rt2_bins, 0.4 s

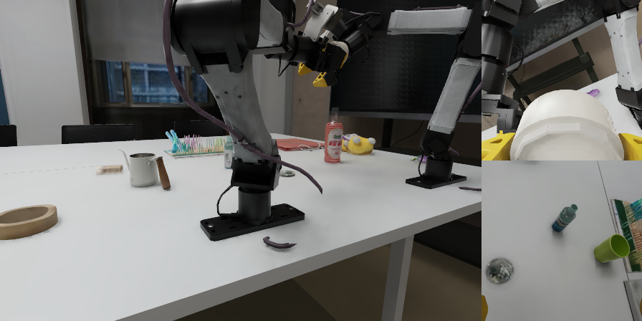R 275 -43 312, 38 70 -60, 90 -12 42, 93. L 116 21 350, 0 -100 -1, -89 0 -45, 59. Camera -404 538 219, 88 -43 -21, -44 -90 0

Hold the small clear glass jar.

0 110 122 147 134 77 157 1 128 128 128 128 128 128 123
